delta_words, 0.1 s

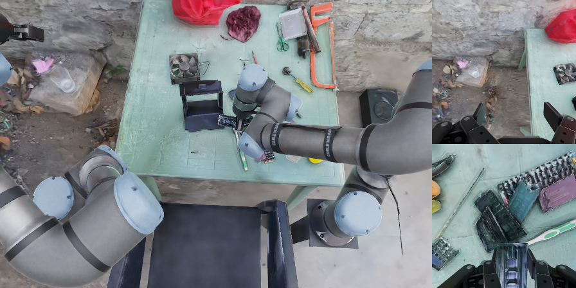R 97 1050 500, -5 100 1, -19 0 -98, 43. L -490 664 560, 1 86 51, 100 1 -3, 87. Camera 1108, 1 93 37, 100 -1 0

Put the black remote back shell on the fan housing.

R left 95 down 7 away 6 tipaway 1 cw 28 tipleft 1 close 11
